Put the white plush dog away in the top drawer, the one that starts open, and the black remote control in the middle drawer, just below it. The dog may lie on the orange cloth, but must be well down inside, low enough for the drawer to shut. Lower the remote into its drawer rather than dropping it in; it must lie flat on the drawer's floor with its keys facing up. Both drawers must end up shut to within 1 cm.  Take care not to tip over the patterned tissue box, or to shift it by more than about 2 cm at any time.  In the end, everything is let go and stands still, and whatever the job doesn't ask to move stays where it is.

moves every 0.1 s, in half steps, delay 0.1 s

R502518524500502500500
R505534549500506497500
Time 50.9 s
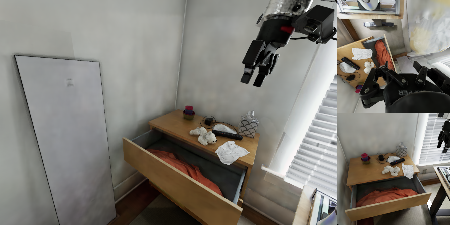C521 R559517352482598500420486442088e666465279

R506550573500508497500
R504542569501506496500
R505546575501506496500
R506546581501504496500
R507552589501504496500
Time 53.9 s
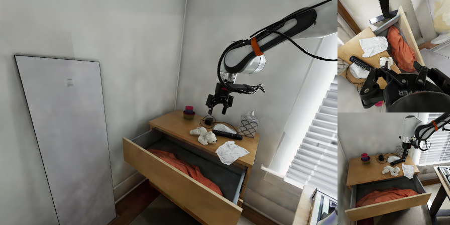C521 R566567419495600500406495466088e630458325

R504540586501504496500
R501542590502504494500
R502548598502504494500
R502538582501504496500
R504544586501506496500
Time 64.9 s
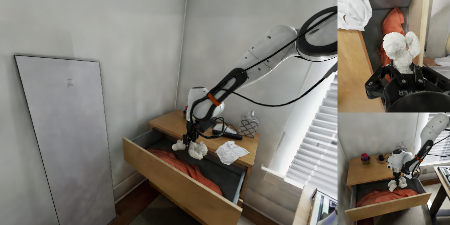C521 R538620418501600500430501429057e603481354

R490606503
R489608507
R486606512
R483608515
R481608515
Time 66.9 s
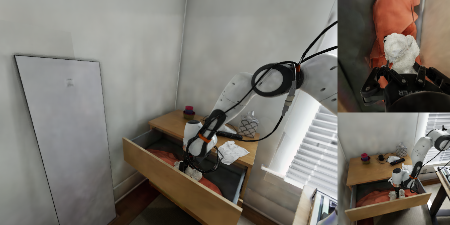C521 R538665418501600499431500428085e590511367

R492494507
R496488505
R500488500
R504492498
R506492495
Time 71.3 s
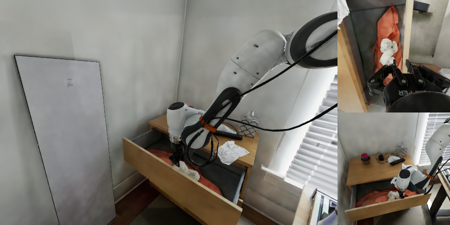C521 R522629396518597518438526426036e584486340

R448518457540496475469
R445534457544496473478
R457536474537496478482
R463560492536498480488
R474580508539498480500
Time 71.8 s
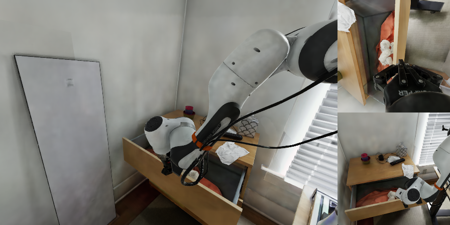C521 R515631384532588536447548430002e575493327

R480584520538500481500
R485594529539498482500
R490596535539498482500
R504568556533498487500
R516542574525498494500
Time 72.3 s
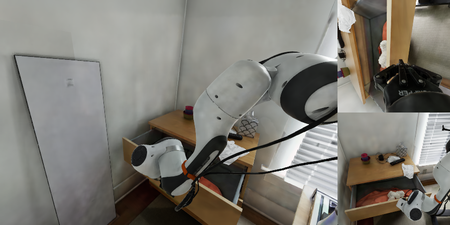C521 R515645384543576549455565439000e565508322

R530518589517498501500
R537500595513498503500
R536498587511496506500
R550498595509496505500
R563500598508496503500
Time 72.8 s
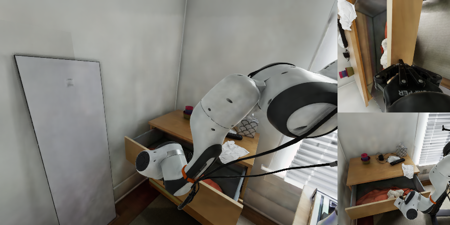C521 R521649395546571553457570443000e564514324

R564500593506496505500
R567498593505496504500
R570496590503494502500
R564494580503494502500
R564494580502494504500
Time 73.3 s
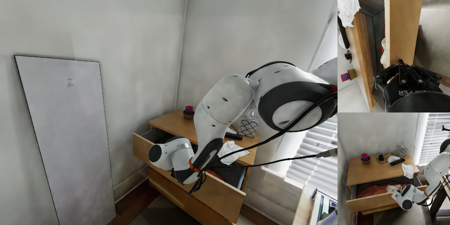C521 R531650411546570554456571445000e565514330

R565494579500494503500
R562492576500494503500
R565492579500494503500
R567492580500494503500
R565492576500494503500
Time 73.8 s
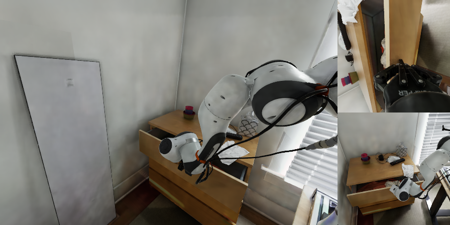C521 R541650424546570554456571446000e567513336

R567492577502494501500
R563492575500494500500
R558494568500492500500
R549496558500492500500
R539498548502492501500
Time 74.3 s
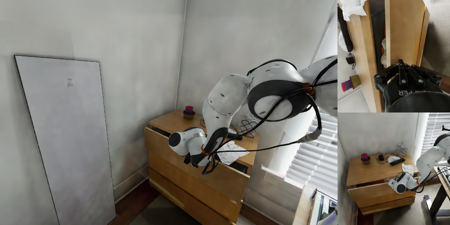C521 R551649437546571554455571445000e570513342

R532500540502494501500
R525502532502492501500
R521504529502492501500
R517504524502492501500
R517504524502492501500
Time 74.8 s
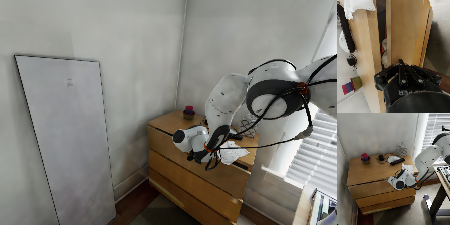C521 R556648442546571554455571445000e571513345

R519504525502492501500
R519504528502492501500
R519504528502494501500
R517504524502494501500
R512504520502494501500
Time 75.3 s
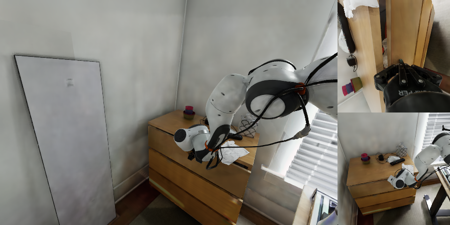C521 R558648445545571554455571445000e572513346

R511504516502492501500
R507504513502492501500
R506504512502492501500
R506504512502494501500
R505504509
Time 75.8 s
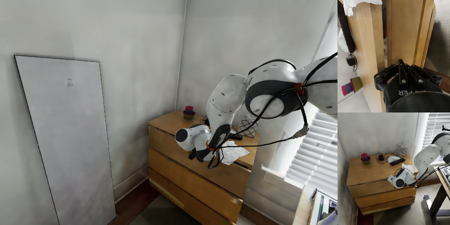C521 R558648446544571555456570444000e572513347

R507500508
R507500508
R508498506
R508498506
R508498506
R508498506
R508498506
R508498506
R508498506
R503510480
R498524453
R494536427
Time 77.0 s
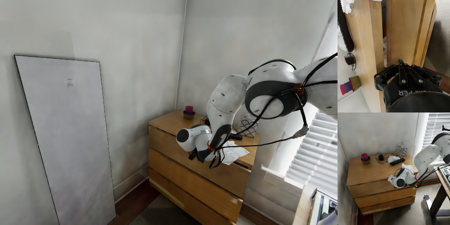C521 R558649446543571556457570443000e572514347

R487532429
R486542423503502500514
R492550423506500499512
R502560423507502498510
R514570427510502497519
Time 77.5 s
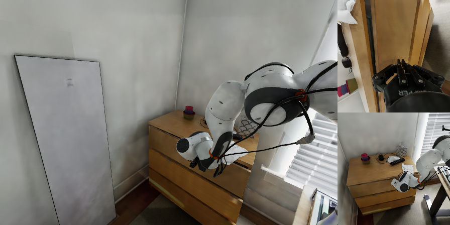C521 R560657436545569556459572444012e569517342

R519576434511500496517
R524580440512500497518
R516562454510500497511
R516562454510500497520
R514564455511500499517
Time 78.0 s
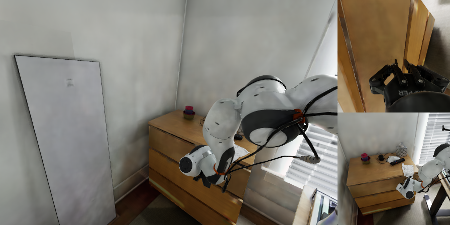C521 R568669427549564559462577448030e564528336

R515572451511500499517
R506562459510498500511
R506568459511498499520
R509572459511498499518
R514580455512498497518
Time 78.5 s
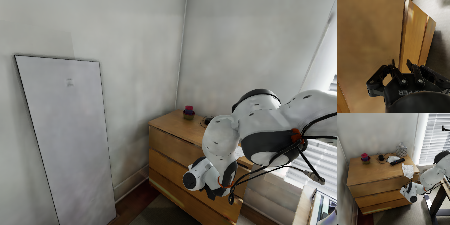C521 R575680421551560562465580452050e562538331

R508566461511500499513
R510570457511500499522
R511572453512500497517
R514574450512502497517
R511566453511502496511e510560490
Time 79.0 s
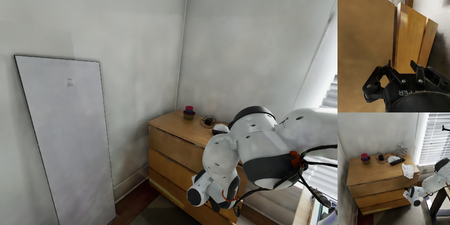C521 R581692416551555566468583455075e562549327

R512558469510504497509e512552504
R509546485508504499506
R507538498507504501506
R506534499506504502500
R503530500504504501500e513518533
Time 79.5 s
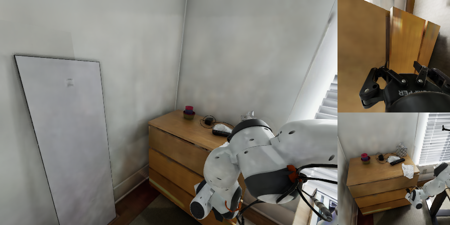C521 R586700413552551568471586458088e564558327

R500526497504504501500e511512534
R498524493503506502500
R496524492502506504500
R496522489503506502500
R493520487503504502500
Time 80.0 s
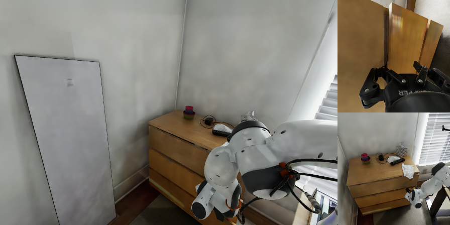C521 R589703416553550569471586459088e566561331

R491518483503504502500e507504521
R488514480503504502500e506500518
R486510482503506502500
R484508482502506504500
R484504482502506504500
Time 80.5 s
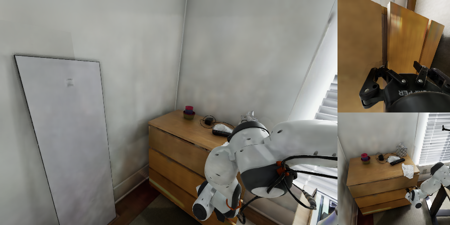C521 R590705416553550569472587459088e567562333

R485504483
R490500487
R496496492
R500494497
R503494500
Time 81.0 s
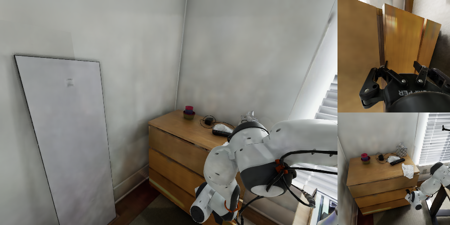C521 R587706414553550569469587461088e567562334

R503496500
R504496498
R504498495
R504498495
R504498495
